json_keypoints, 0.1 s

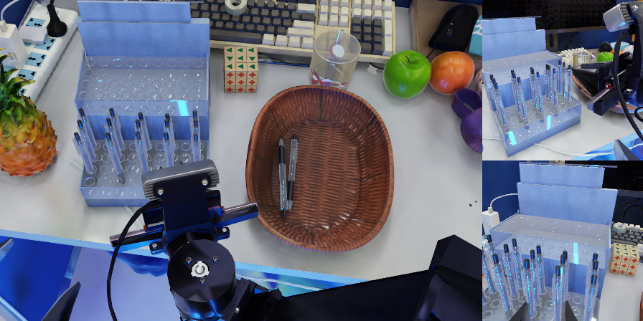R 342 47 167, 97 24 -7, 24 -97 1, 21. L 216 185 185, 83 -55 -2, -55 -83 -1, 88. Camera -3 -1 724, 55 -5 -83, -4 -100 4
{"right": {"points": [225.9, 18.9, 176.2, 337.2, 67.3, 167.0, 347.0, 27.5, 167.4]}, "left": {"points": [115.9, 251.8, 187.5, 185.9, 140.4, 185.1, 245.7, 230.2, 185.7]}}

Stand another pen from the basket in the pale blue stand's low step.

{"done": true}
